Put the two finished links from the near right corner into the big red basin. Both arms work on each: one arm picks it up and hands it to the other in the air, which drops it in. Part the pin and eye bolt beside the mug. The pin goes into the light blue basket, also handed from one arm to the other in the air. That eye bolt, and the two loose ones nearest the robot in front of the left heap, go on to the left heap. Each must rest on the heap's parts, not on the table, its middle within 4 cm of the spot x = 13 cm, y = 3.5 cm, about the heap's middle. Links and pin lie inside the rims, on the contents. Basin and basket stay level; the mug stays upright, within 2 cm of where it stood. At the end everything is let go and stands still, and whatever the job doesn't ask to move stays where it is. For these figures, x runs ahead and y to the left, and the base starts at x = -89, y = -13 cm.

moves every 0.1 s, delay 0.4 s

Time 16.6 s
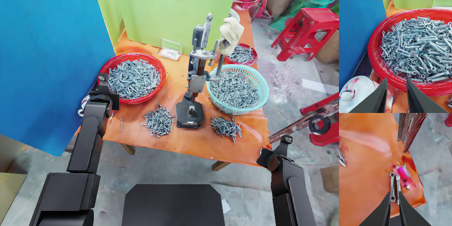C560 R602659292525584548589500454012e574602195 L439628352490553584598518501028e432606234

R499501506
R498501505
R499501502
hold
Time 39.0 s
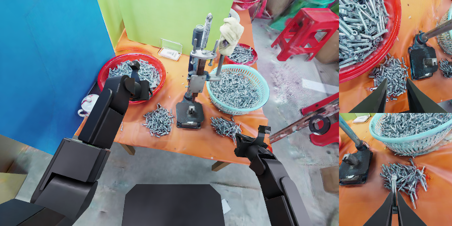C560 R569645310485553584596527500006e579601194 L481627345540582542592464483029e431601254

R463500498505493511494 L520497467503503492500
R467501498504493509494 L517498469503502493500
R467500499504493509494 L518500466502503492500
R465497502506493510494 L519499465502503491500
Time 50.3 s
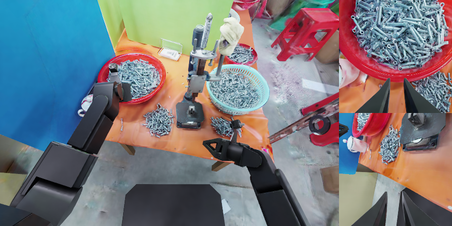C560 R535637298434558548571569515022e583601199 L452632348499583556600496509020e423599251

L489534469504495504500
L494535482505496503500
L499538488503497502500
L499535486499497502500
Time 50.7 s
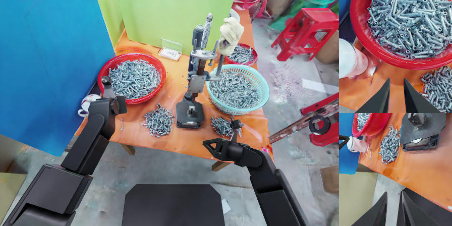C560 R535637298434558548571569515022e583601199 L447636339493576564599498514020e421601239

L498533488497498501500
L498527495
L498525496
L498520498
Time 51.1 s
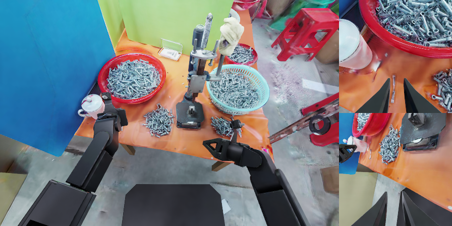C560 R535637298434558548571569515022e583601199 L444646335486569571598500519020e424603231

L499516499
L499512501
L499509503
L500507505
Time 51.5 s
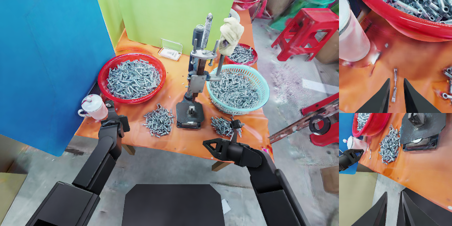C560 R535637298434558548571569515022e583601199 L444654333485570570598501520020e426604230

L500507505
L499507504
L499505503
L499502502
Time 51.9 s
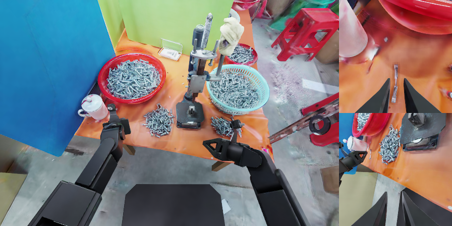C560 R535637298434558548571569515022e583601199 L444660332485571569598501520020e427604230

L500500503
L500499503
L500499503
L500499503
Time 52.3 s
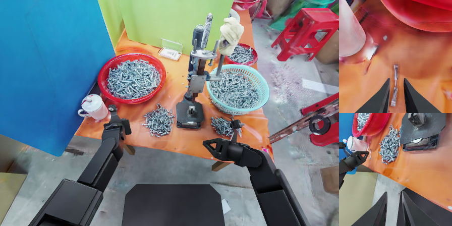C560 R535637298434558548571569515022e583601199 L444662333485571569598501520020e428605231

L500499502
hold
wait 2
L499505500
L498509501
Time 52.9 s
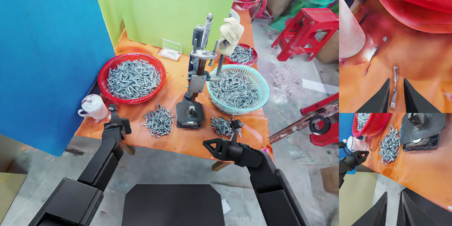C560 R535637298434558548571569515022e583601199 L444662333485571569598501520020e428605232

L496510500
L497507500
L498506500
L500506500
L500504500
L500504500
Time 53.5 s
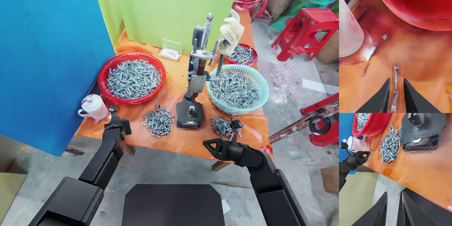C560 R535637298434558548571569515022e583601199 L443665334485571569598501520020e428605232

L499503500
L500504500
L500504500
L500504499
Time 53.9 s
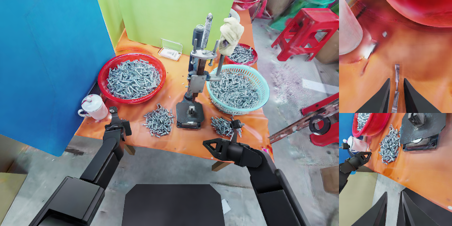C560 R535637298434558548571569515022e583601199 L443667334485571569598501520020e429605233

L500504499
L499504498
L500504498
L499503498
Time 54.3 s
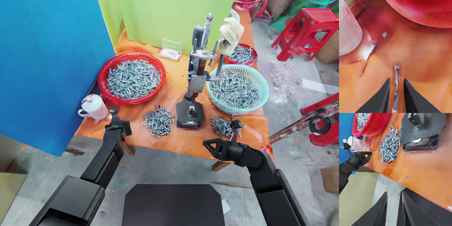C560 R535637298434558548571569515022e583601199 L443667334485570570598501520020e429605233

L499504498
L499503498
L499503498
L500502499499500500489
L500500500499500500489
L499500500500500501484
L499500500500500501491
hold
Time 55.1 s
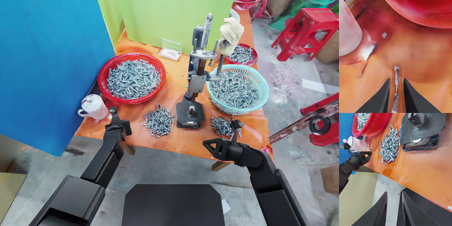C560 R535637298434558548571569515022e583601199 L443667334485570570598501520018e429605233

hold
hold
R500496504498499501508 L499498503
R499492508496498502508 L499496507
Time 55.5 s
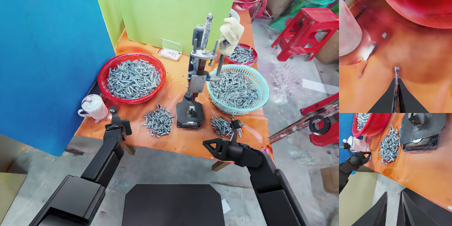C560 R535637298434558548571569515022e583601199 L443667334485570569598501521004e429605234

R500487515497499502505 L498487507
R500482521499499502500 L499479505
R499481521500498502500 L503467498504505497496
R500484518500499501500 L507460492506509494496
R500486515500499501500 L502463484506509494496
R498486515499499502500 L512477481505509494496
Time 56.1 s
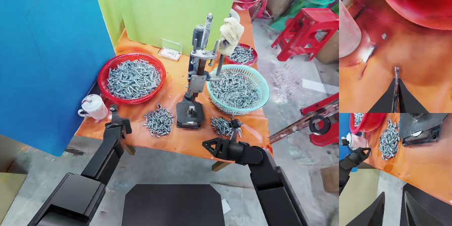C560 R534637298431560541569572509029e583602201 L443666336485572567598501521004e429604234

R498486517499499501500 L524483483505510493496
R497486517500499501500 L527488485504510493496
R495488515500499502500 L527492483504510493496
R492490514499498502500 L531495482504511493496
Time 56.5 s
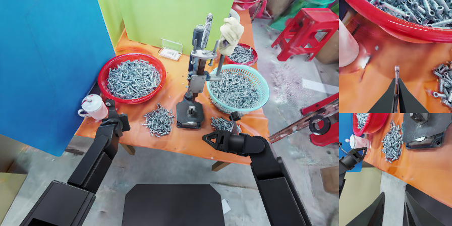C560 R534634301429560537567574507029e583603207 L447653334499569573599491510004e424603229

R491492514499498502500 L531497481503510494496
R488494514 L532497480503510493496
R484500511499499502500 L534496481504511492496
R483503509498499502500e499502516 L533497481503511493496
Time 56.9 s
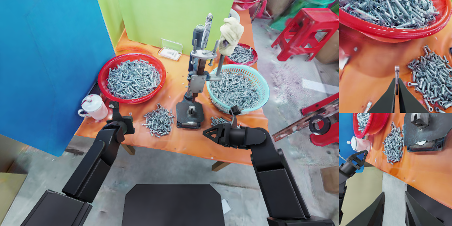C560 R535631305428561534566575505029e583604211 L459649331516563576598479496004e423603225

R481503509499498503500e498502516 L533498480502510493496
R482504507499497502500 L535498480503511492496
R487506507 L534500480503511493496
R485506506 L533502479502510493496
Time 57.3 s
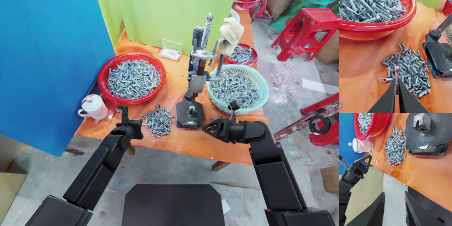C560 R533630309428561533565575504029e583605215 L472647327533555576593470481004e423603222

R482505506 L534503479501510492496e507502496
R480506506 L534503480501510493496
R480505506 L535502481501510492496
R481505506 L536502481502511492496
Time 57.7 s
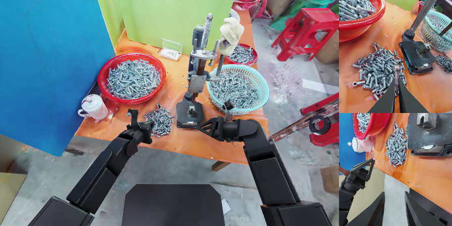C560 R530632310427561531565576504029e583605218 L486644323550546574586462465004e423603222

R481505506 L534501484502509493496
R481504506 L532499489502508494496
R482503506 L527496492503508494496
R484502506 L522497493503507495496
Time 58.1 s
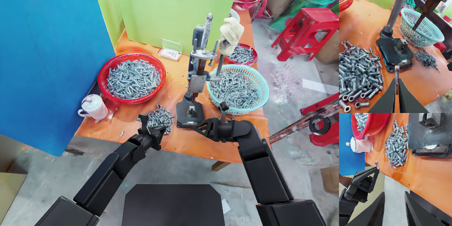C560 R527635311427560531564576503029e581606219 L499643316565536567575455452004e425604223

R485501506 L517500494502505497496
R486500506 L516500494501504498496
R486499505 L514498495501504498496
R487499504 L509498497501503498496
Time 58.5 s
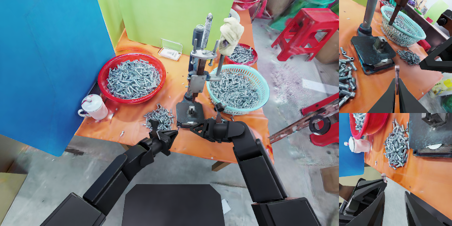C560 R524637311427560531564576503029e579606220 L509642312574528561566450443004e428605225

R486499505 L505499499
R484501506 L503500499
R482502506 L503498498
R482502506 L503498498
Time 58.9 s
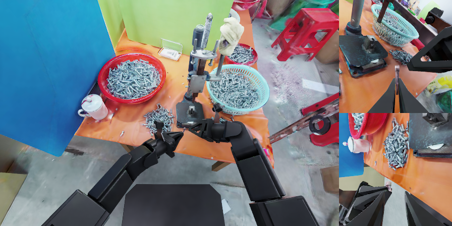C560 R523639312427561531564576503029e579607221 L515642310579524557560448439004e429605227

R484501505 L503498498
R487499505 L502498499
R488497504 L502498499
R489497505
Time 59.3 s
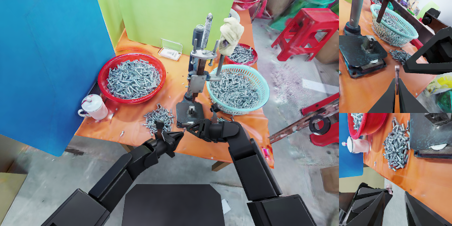C560 R521640312427560531564576503029e578607222 L515642310579524556559448438004e429605228

R489496504
R491497504
R496499501
hold
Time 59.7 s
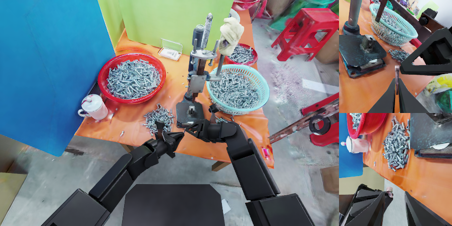C560 R520641312427561531564577503029e577607222 L516642310579524556559448438004e430605228

hold
hold
R498502501
R496503501
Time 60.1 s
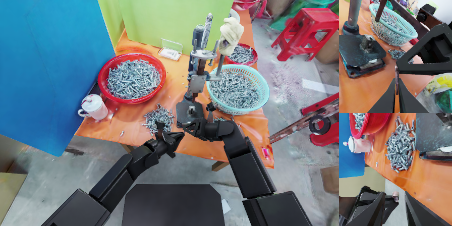C560 R517640313426560531564577504029e575607223 L516642310579524556559448438004e430605228

R497502500
R498501500
hold
hold
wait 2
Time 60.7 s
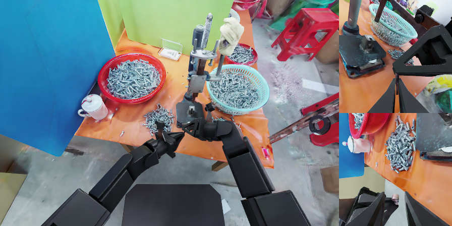C560 R517641314426560531564577504029e575607224 L516642310579524556559448438004e430605228

R500499500501500500471
R500499500500500500471
R500500499500500500485
R499499499500500500492
R500500499500500500492
R499499499500500500492
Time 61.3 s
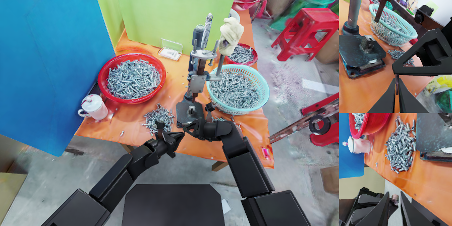C560 R517641314426559531564577504016e575607224 L516642310579524556559448438004e430605228

L500500500500500500517
L500500500500500500517
L500500500500500500514
hold
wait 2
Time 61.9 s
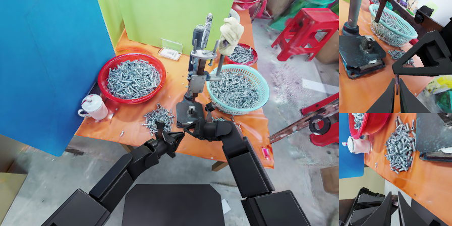C560 R516641314426560531564577504009e575607224 L516642310579523556559448438013e430605228

hold
L487497492
L475494484
L464494477499500502500
L469502483498499503500
R512490498502501496492 L472501494497499505500
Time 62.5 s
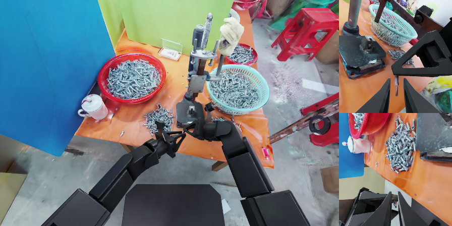C560 R516641314426560531564577504009e575608224 L516641310580523556559448438020e429605227

R523481495503501492492 L469501501496498508500
R530471493504501492492 L461501500496498510500
R527484493502501493492 L469504497496499508500
R532491499503502492492 L475504500496499508500
